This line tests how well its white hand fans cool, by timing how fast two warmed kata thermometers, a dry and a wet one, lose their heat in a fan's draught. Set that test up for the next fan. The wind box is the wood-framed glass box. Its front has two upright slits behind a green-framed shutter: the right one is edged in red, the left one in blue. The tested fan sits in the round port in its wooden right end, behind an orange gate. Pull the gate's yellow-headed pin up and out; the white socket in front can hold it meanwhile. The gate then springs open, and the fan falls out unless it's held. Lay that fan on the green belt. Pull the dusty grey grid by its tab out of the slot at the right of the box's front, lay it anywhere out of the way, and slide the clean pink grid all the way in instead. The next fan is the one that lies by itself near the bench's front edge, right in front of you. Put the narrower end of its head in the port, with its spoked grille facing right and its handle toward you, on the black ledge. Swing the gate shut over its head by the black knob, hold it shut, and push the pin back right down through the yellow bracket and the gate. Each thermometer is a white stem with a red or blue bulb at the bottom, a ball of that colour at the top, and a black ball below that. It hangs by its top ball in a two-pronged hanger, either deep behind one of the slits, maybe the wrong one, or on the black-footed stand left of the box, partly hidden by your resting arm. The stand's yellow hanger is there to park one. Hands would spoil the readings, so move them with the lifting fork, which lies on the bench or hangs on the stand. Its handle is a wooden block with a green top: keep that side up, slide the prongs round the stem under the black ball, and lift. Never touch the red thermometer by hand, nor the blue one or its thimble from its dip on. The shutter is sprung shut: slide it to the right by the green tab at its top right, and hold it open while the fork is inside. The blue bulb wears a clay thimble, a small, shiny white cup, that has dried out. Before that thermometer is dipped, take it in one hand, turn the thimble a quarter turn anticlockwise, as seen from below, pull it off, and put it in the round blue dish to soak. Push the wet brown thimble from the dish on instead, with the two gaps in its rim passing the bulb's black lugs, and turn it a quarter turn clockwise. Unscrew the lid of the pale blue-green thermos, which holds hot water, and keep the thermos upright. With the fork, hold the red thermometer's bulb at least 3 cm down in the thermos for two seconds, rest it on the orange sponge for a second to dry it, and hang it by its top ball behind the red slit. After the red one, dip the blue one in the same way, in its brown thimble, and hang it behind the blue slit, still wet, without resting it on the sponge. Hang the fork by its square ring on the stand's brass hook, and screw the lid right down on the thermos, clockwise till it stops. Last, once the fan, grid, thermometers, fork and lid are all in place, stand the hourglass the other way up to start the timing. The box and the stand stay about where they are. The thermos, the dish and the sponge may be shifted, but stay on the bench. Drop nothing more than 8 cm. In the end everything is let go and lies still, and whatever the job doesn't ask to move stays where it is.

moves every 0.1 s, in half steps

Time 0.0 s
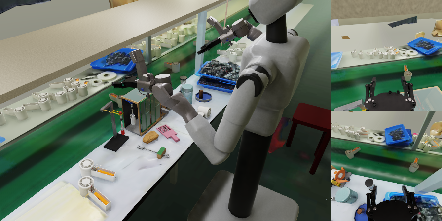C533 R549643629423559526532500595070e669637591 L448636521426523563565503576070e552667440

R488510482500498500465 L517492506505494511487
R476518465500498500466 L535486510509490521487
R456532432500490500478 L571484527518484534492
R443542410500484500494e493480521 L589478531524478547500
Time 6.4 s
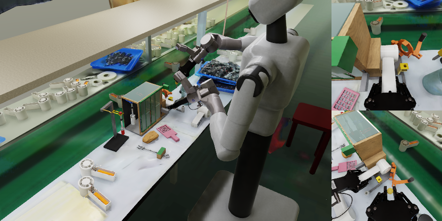C533 R513666577434570475464500593015e635626608 L506690551434561544556500583035e562669447

R501498494
R501498494
R500498496
R500498496
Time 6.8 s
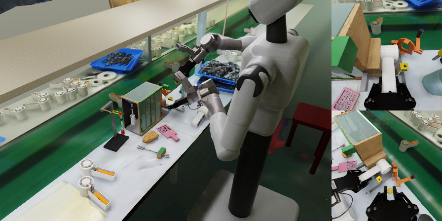C533 R513666577434570474464500593015e635626608 L506690551434561544556500583035e562669447

R500498496
R500498496
R500498496
R500498496
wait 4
L507496509
L512490518
L512466516
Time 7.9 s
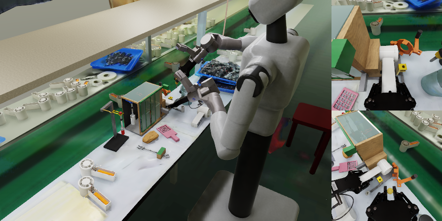C533 R513666577434570474463500593015e635626608 L506688553433560544555500584035e562669449

L509442509
L507422509504508502490
L508412513507514505490e510500515
L516400530519534512490e468498478
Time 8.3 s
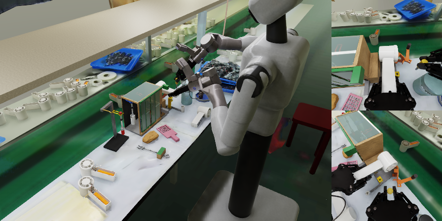C533 R513666577434570474463500593015e635626608 L507670556435555553562499578035e561668451

L529398546526554517490
L518404534525556523490
L509406527525552523490
R508508481500506500490e504502499 L481428492516534518490
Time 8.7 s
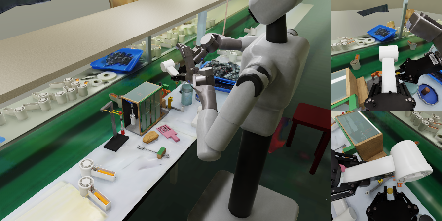C533 R513666576433570475465500594015e635627607 L511650564455534583587497549035e543663438

R515516464500512498490e507514493 L457446460511518511490
R529532433500520496490 L431468427506500503490
R535538412498526498490 L413486402498486498490
R536544404496520500490 L409500392495480495490
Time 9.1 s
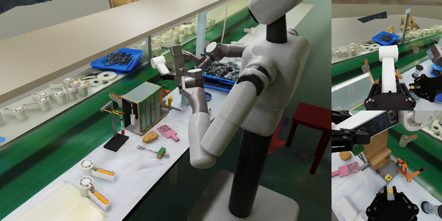C533 R517671566431571486479499598015e637634603 L499642551454529584587497548035e536657424

R532546419496518500490 L409504390495478493490
R520546452496512500490e502526480 L409506390493476493490e524486440
R509546473e502502498 L409506390493476493490e525486449
R504530500 L409506390495476491490
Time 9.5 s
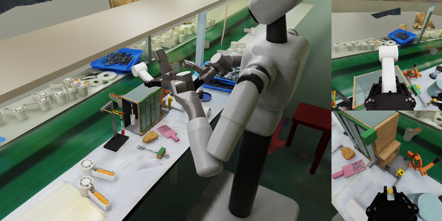C533 R521680555430571490487501599015e638641598 L480641530443533575578496562035e539653411

R502512502 L407506388495476491490
R500502504 L407508388493476491490
R500502504 L407508388493476493490
R500502504 L407506388495476493490
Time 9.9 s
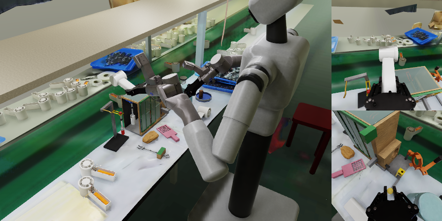C533 R521681555430571490487501599015e638641599 L458640505432538562565494576035e541648403

R500502504 L407506388493476491490
R500502504e495490509 L405506387493476491490
R500502504e493488509 L405502387495476491490
R500500504 L405508391495474491490
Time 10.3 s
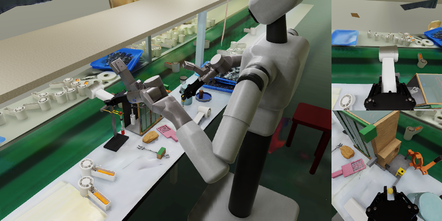C533 R522681555430571490487501599015e637640599 L442640486425544550553494585035e540645399

L402512395497474494490e476466483
L405540422497478494490e473470491
L407566440495478493490
L421604484497484490490
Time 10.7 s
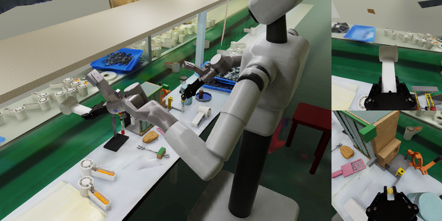C533 R521681555430571491487501599015e637640600 L419648468419547534536495593035e534641400

L430620513501488492490
L441634533501490492490
L445636535501490494490
Re493490507 L447636540501492494490
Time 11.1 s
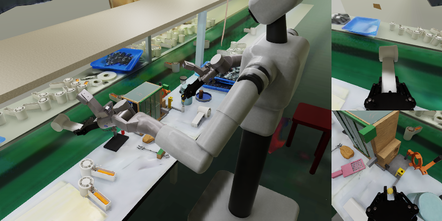C533 R521681555430571490487501599015e637640600 L406672473417548527528494596035e529646413

Re493490507 L447636538501490492490
L456620531501492492490
L467604524501494494490
L483584510
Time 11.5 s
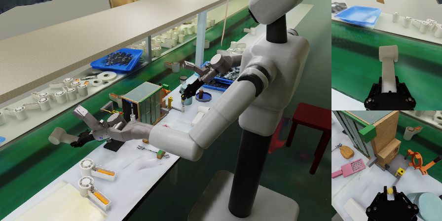C533 R521681555430571491487501599015e637638601 L397691479417550524523493597035e524648427

L498572504
L502544498
L502522496
L502508498
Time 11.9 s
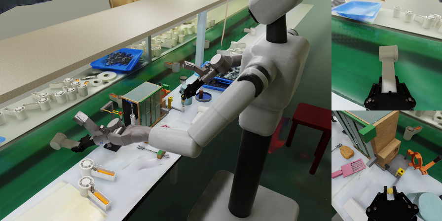C533 R521681555430571491487501599015e637638601 L396699480417551523523493597035e523649431

L504508499
L504508499
L504508499
L504510499
L504510499
L504508499
L504508497
L504508497
L504510497
L504510497
L504510497
R498502504 L504524497
R497506506 L504540497
R500508504 L506542497
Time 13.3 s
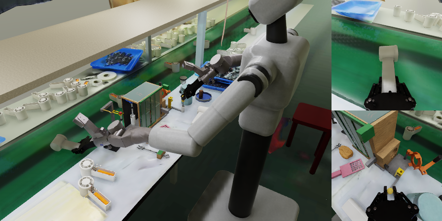C533 R521682556430571491487501599015e637638601 L396702480417550523523493597035e523649432

R500512500 L506534497
R500514498 L502518496498500498524
R502514496 L504512499498500498524
R502520496 L504508499500500498520
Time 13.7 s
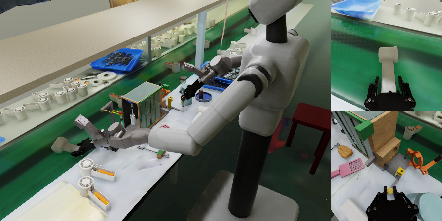C533 R521684556430571491487500599015e637638601 L396704480417550523523493597055e522649433

R502530500 L506512497500500498505
R500534502 L506514497
R500530500 L506514497
R500518500 L506514497
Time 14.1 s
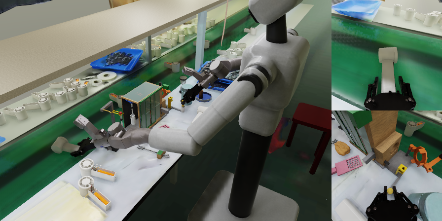C533 R521689556430571491487501599015e638639600 L396704480417550523523493597057e522649433

R500508500 L506514497
L506514497
L506514497
L506514497
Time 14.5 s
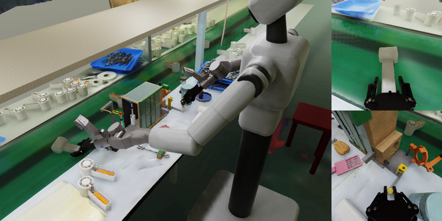C533 R521690556430571491487501599015e638639600 L396704480417550523523493597057e522649433

L506512499
L504508499
L504506499
L502504498
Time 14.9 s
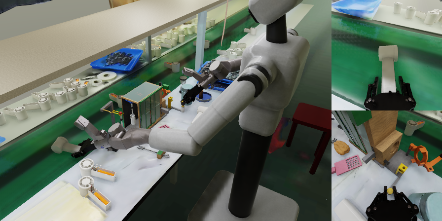C533 R521690556430571491487501599015e638639600 L396705480417551523523493597057e523649433

hold
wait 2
R500498500500500500516 L506478497
R500498500500500498516 L511456495
R500500500500500498513 L522432489500502502500
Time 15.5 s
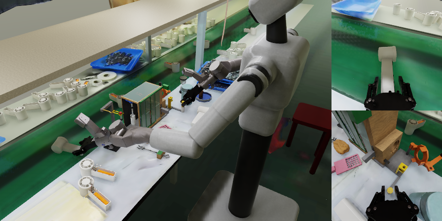C533 R521690556431572491487500599028e638639600 L399700480418552524523492597057e525649428

L536422484500506502500
R518476502 L569438476501516504480
R538456505 L597454470501526506480
R546448506 L620472463501530504488
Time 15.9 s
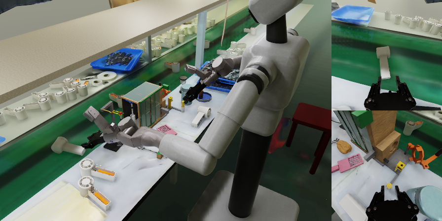C533 R526685557431572491487501599029e641637601 L414689476420549536536491593039e534648409

R548450504 L627468466503532504500
R528470501 L631470482510528497500
R508488499 L635474499517522492500e584464422
R502498498 L632476525526514485500e586492456
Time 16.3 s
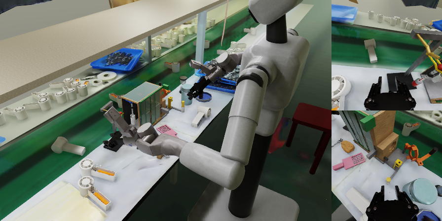C533 R530680558431572491487500599029e646633603 L441682475430546555552479583038e550640390

L626478542535506476500
L620478559542502471500
R500498498 L614480569544498467500
R500498498 L612486574547496466500
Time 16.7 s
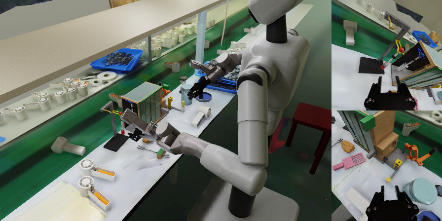C533 R530680558431572491487500599029e646633603 L465678487440541569543444571038e566644389

R500498498 L609490580548496468500
L602504587550494468500e588550553
L599512593554494469500e591550566
L593522598558490469500
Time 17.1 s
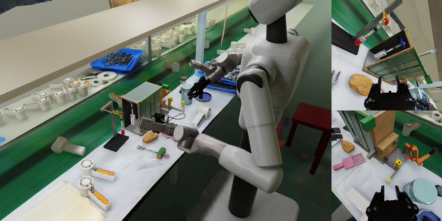C533 R530680557431572491487500599029e646633603 L485679506444524579525414544038e583653400

L589534598558488469500
L583542595554490470500
L575542590550492472500
L556532569539494479500
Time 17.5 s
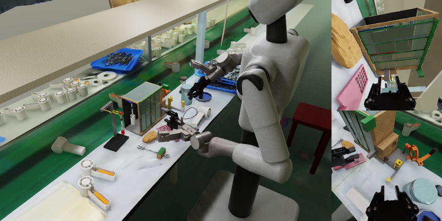C533 R531680557431572491487500599029e646633603 L501685524442504581505400509038e595659414

L540522551528494485500
L517510524513496494500
L505504511
L496498501
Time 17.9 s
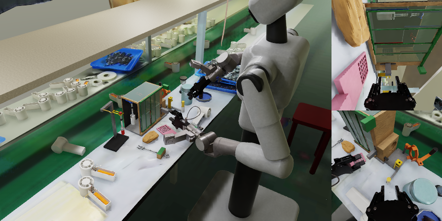C533 R531680557431572491487500599029e646633603 L505687528440500580500400500038e598660419

hold
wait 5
L486500518
L473500537
L468496548
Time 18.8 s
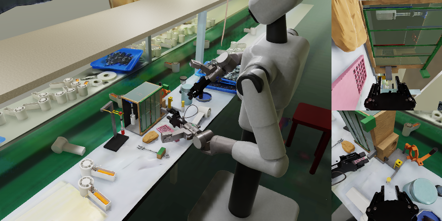C533 R531680557431572491487500599029e646633603 L502688532440500580500400500038e596662422

L468496548e451522524
L480498530500500500462e463514507
L497498512500500502462
L502502500500500500475
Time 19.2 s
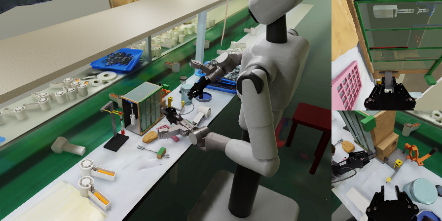C533 R531680557431572491487500599029e646633603 L498687538439500579500400500020e590665425

L502500500500500500481
L502500500500500500481
L502500500500502500481
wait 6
L517500490
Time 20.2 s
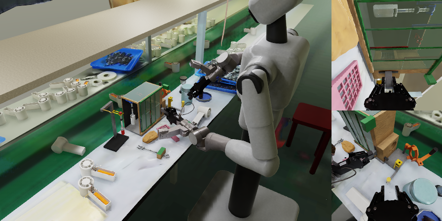C533 R531680557431572491487500599029e646633603 L498687538440500580500400500020e589665425

L535500478
L548500470
L552500468
L553500466e522474452
